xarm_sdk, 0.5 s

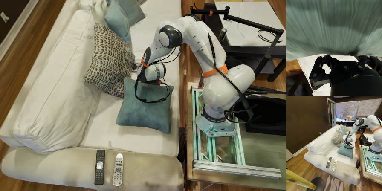R 368 -383 227, 10 -1 -100, 99 -5 10, 85. Camera 303 558 1486, 6 -56 -83, -99 -11 0
arm.set_servo_cartesian([368.0, -383.5, 226.6, 174.5, 0.1, 87.3])
arm.set_gripper_position(850)

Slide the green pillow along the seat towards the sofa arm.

arm.set_servo_cartesian([370.1, -304.1, 222.1, 176.9, -0.6, 87.2])
